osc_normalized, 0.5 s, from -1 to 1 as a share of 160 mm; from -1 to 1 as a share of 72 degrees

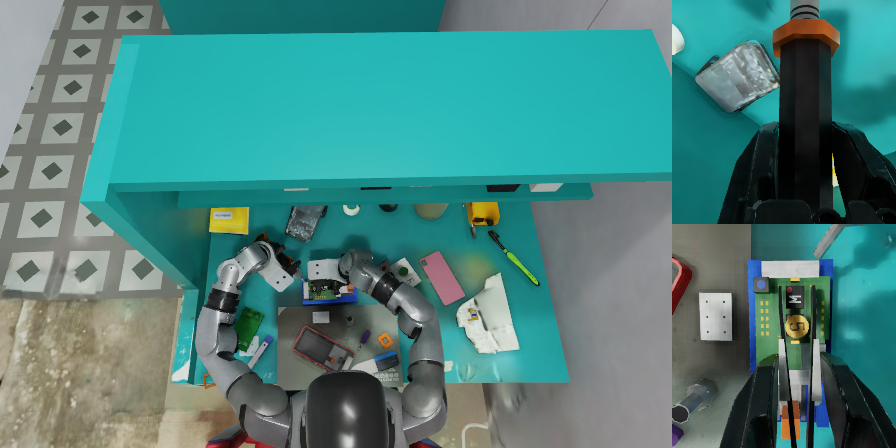R 317 20 83, -2 37 -93, 100 5 0, 22. L 376 158 162, 40 -13 -91, -51 79 -34, 28. Camera 9 27 1188, 39 -2 -92, -3 -100 1

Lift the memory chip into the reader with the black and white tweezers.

[-0.002, 0.000, -0.003, 0.002, 0.002, -0.002, 0.50, -0.024, -0.035, -0.045, 0.001, -0.002, 0.003, 0.71]
